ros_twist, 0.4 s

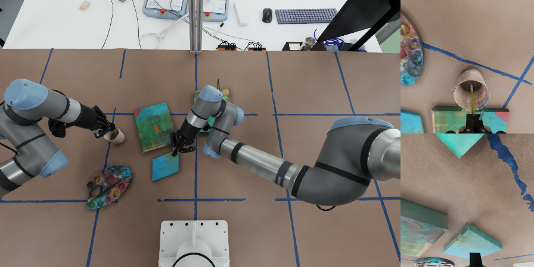R 387 85 45, -56 49 -67, -65 -76 0, 0. L 477 337 128, 10 -27 -96, 94 33 1, 5. Camera 194 -4 829, 34 -2 -94, -1 -100 2

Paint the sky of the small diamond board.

right_twist: {linear: {x: -0.001, y: 0.000, z: 0.000}, angular: {x: 0.00, y: 0.00, z: 0.00}}
right_gripper: {position: 0.000}
left_twist: {linear: {x: -0.001, y: 0.001, z: 0.003}, angular: {x: 0.04, y: 0.00, z: 0.00}}
left_gripper: {position: 0.000}
